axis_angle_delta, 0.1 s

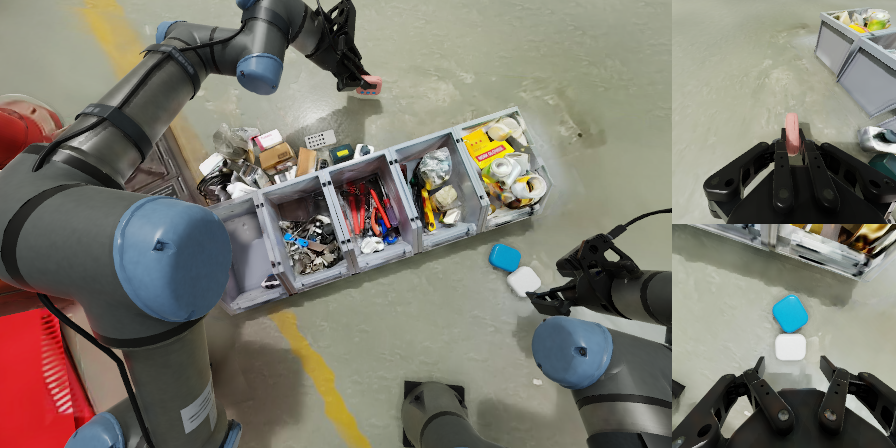R 323 -514 77, 0 0 -100, 63 -78 -1, 83. L 801 -99 66, 0 -70 -71, -100 0 0, 20. Camera 348 -75 653, 13 4 -99, 7 -100 -4

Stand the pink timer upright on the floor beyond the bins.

right position: 0.0 0.0 -1.2; rotation: 0.17 0.98 -0.01 0.1; gripper: 8.4
left position: 0.0 0.1 -0.5; rotation: 0.11 0.38 0.92 0.1; gripper: 0.1
